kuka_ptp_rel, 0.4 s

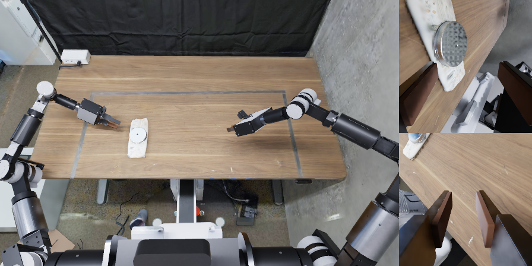R joints 40 65 -32 -88 143 48 7, 500 -198 213, 20 56 -81, 61 -71 -34, 22. L joints 4 59 -18 -54 -138 90 -13, 579 314 101, -23 -84 -48, -12 -47 88, 55. Camera 43 -45 1098, 44 -2 -90, -1 -100 2

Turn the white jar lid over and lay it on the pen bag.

R: GRIP(22.1)
L: PTP_REL {A1 -3.18, A2 0.11, A3 -0.50, A4 2.55, A5 -0.76, A6 3.31, A7 -1.35}
L: GRIP(55.5)
